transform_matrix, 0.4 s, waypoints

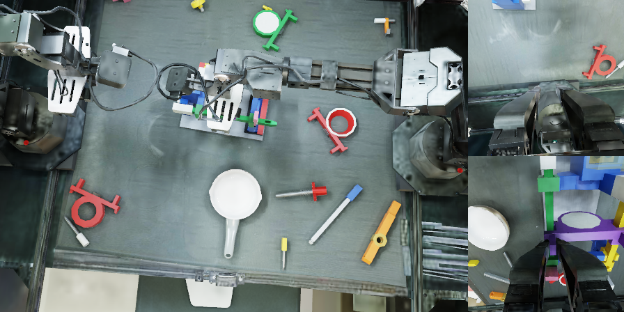R 34 18 151, 0 -1 -100, 99 -11 0, 8. L 16 274 264, 1 -12 -99, -100 5 -2, 18. Camera -272 -11 1031, 23 1 -97, 7 -100 0
right matrix: 0.110 0.994 -0.001 0.034 0.994 -0.110 -0.007 0.018 -0.007 0.000 -1.000 0.151; gripper: 0.008
left matrix: -0.047 -0.999 0.010 0.016 -0.992 0.046 -0.119 0.274 0.119 -0.016 -0.993 0.264; gripper: 0.018

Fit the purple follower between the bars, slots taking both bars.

right matrix: 0.109 0.994 -0.001 0.033 0.994 -0.109 -0.005 0.006 -0.005 0.000 -1.000 0.150; gripper: 0.000
left matrix: -0.049 -0.999 0.009 0.016 -0.992 0.047 -0.120 0.274 0.119 -0.015 -0.993 0.264
